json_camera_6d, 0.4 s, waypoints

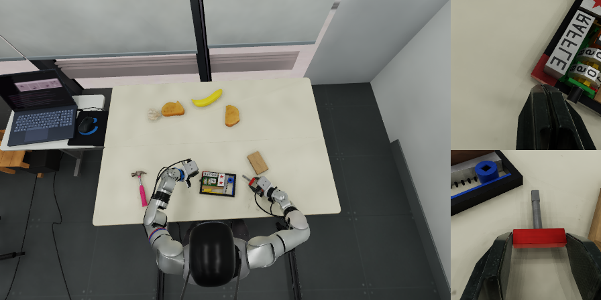R 135 158 1090, -67 -32 67, 62 -74 27, 44. L -135 109 1077, 60 -2 80, 44 84 -31, 0. Camera 1104, 0 -35 -94
{"right": {"position": [0.135, 0.158, 1.090], "rotation": [-0.406, -0.595, -0.694, 0.622, -0.736, 0.267], "gripper": 0.044}, "left": {"position": [-0.135, 0.109, 1.077], "rotation": [0.669, -0.535, -0.516, 0.436, 0.845, -0.310], "gripper": 0.000}}

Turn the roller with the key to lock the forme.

{"right": {"position": [0.135, 0.166, 1.101], "rotation": [-0.399, -0.594, -0.699, 0.618, -0.737, 0.274], "gripper": 0.032}, "left": {"position": [-0.135, 0.109, 1.075], "rotation": [0.667, -0.535, -0.518, 0.435, 0.844, -0.313], "gripper": 0.000}}
